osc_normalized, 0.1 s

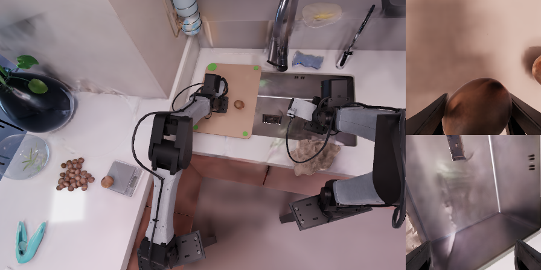R 293 -343 355, 48 -14 -87, 68 -56 47, 66. L 510 -54 271, 43 -25 -87, -49 -87 1, 46. Camera 3 -1 1080, 43 6 -90, -25 -95 -19

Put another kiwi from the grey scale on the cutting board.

[0.000, 0.000, 0.000, 0.000, 0.000, 0.000, -0.34, 0.008, -0.013, -0.033, -0.001, -0.004, -0.004, 0.19]
